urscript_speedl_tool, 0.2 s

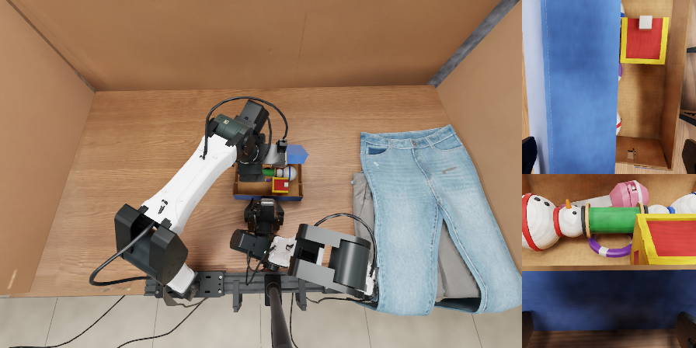R 2 791 206, 4 38 93, 100 1 -4, 80. L -16 641 284, 24 96 15, -2 16 -99, 85. Camera 826, -1 93 36, 100 1 0

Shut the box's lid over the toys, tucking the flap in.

speedl(in_tool([0.000, 0.000, 0.000, 0.00, 0.00, 0.00]), a=5) # right
rq_move(32) # right
speedl(in_tool([0.001, -0.006, -0.004, 0.03, 0.02, -0.02]), a=5) # left
rq_move(13) # left
